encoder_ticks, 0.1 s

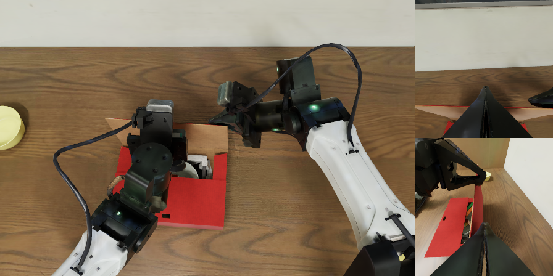R joints 13 113 95 -38 -57 -54, 428 -11 209, 10 88 -46, 99 -12 0, 0. L joints -31 85 53 15 -26 -8, 428 87 244, 96 -5 -27, -5 -100 0, 0. Camera 151 3 818, 37 0 -93, 1 -100 0
2192,3336,3125,1613,1399,1433,0,1693,3011,2650,2218,1754,1954,0

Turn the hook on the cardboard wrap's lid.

2192,3336,3125,1613,1399,1433,0,1693,3002,2627,2251,1764,1961,0
